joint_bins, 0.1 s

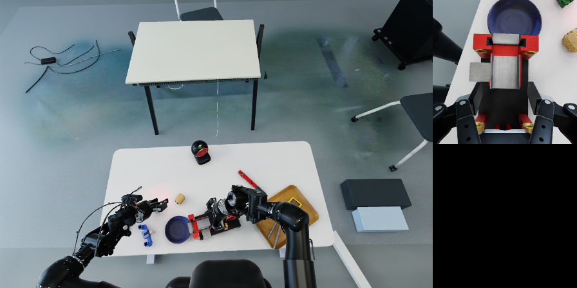R joints 87 -4 -19 65 61 -11 -42, 330 44 125, -13 48 -87, 95 31 3, 64. L joints -59 69 -5 -102 62 -18 5, 405 263 188, 55 -41 -72, -18 -91 38, 59. Camera 79 -10 1292, 49 1 -87, -1 -100 -2

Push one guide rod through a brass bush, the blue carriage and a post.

147 113 114 159 117 130 143 191 121 127 130 130 149 105 120 169
